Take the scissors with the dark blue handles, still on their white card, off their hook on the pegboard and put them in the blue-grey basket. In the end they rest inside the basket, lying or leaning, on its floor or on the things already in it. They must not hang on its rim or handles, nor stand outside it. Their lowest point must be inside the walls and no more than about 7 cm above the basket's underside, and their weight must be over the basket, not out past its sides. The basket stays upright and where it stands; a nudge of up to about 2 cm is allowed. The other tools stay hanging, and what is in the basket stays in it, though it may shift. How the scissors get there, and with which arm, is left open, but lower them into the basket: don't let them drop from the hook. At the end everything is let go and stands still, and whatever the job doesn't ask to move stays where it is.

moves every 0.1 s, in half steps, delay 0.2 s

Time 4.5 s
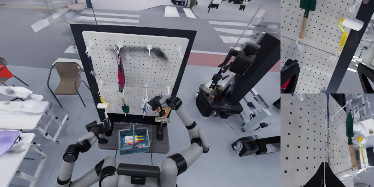C547 R522682399441562552433499426002e595682319 L446675357510536593407536496089e405721269

R498496502
R498496502
R498496500
R498496500
hold
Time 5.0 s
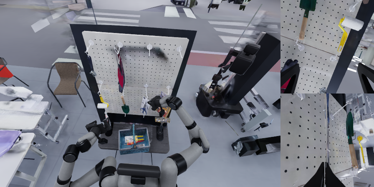C547 R522682400441561553433499426002e595682319 L446675357510536593407536496089e405721269

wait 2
R500490498
R500480496
R501480484
R504482478
R507494463e520470466
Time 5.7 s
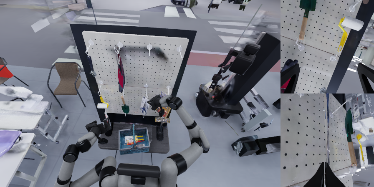C547 R521678398440560553433499426002e596680318 L446675357510536593407536496089e405721269

R500496450e525466456
R500498440496508496499
R503508434492518495499
R508544443489526493499
R513574457487532493499
